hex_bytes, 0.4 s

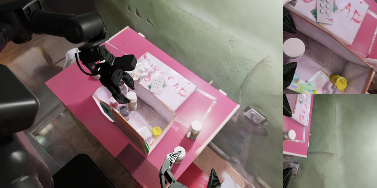R 156 634 165, 47 27 84, 87 4 -50, 95. L -52 776 446, 46 88 -11, -24 0 -97, 59. Camera 876, -1 86 51, 100 1 0

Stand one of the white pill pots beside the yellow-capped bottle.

8008008008008008000008007F68018008008006B4
